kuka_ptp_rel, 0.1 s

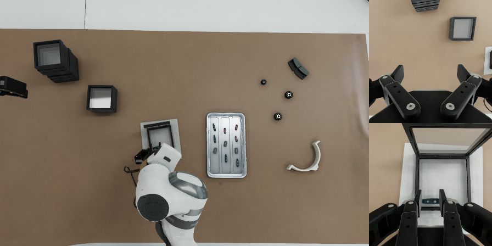R joints 72 26 -26 -117 -22 160 61, 471 86 34, 45 8 -89, 18 -98 0, 28. L joints 1 0 -3 -97 -1 101 1, 581 421 315, 3 -1 -100, 0 -100 1, 88. Camera 427 7 886, 15 -3 -99, 0 -100 3

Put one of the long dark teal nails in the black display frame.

R: PTP_REL {A1 -0.01, A2 0.08, A3 0.00, A4 -0.02, A5 -0.02, A6 0.10, A7 0.05}
R: GRIP(0.1)
